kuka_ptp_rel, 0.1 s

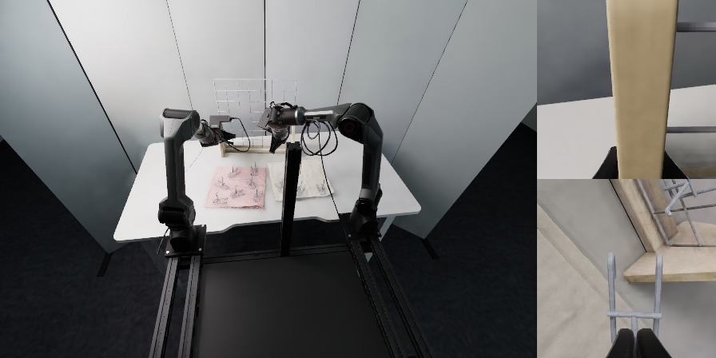R joints 52 107 -80 -40 62 15, 350 -69 183, 56 -19 -81, 64 -53 56, 2. L joints -14 119 -62 -15 -24 10, 527 199 110, 86 -12 -49, -13 -99 1, 11. Camera -487 81 780, 71 -8 -70, -11 -99 0

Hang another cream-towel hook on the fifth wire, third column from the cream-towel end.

R: PTP_REL {A1 0.64, A2 0.04, A3 0.36, A4 -4.77, A5 -0.91, A6 9.04}
R: GRIP(0.0)
L: GRIP(0.0)
